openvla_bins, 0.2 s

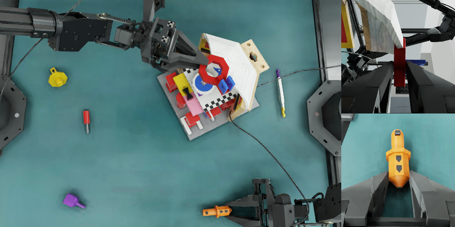R 145 242 740, -92 11 37, -3 -98 19, 22. L 57 -104 587, 95 31 -4, 3 -21 -98, 12. Camera 784, 3 -21 -98

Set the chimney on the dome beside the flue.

128 128 128 128 128 129 0 128 128 128 128 128 128 0
